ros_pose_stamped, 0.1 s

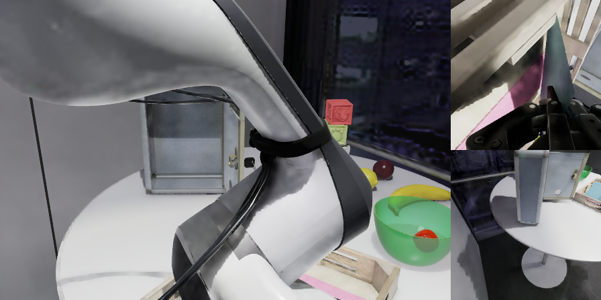R 525 -105 61, 42 76 -49, -15 59 79, 2. Camera 209 -503 473, 52 77 -37, 83 -56 0
pose: {position: {x: 0.5246, y: -0.1046, z: 0.0607}, orientation: {x: 0.031, y: 0.863, z: 0.450, w: 0.227}}
gripper: {position: 0.0023}

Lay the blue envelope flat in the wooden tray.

pose: {position: {x: 0.5225, y: -0.1039, z: 0.0607}, orientation: {x: 0.031, y: 0.864, z: 0.450, w: 0.225}}
gripper: {position: 0.0373}
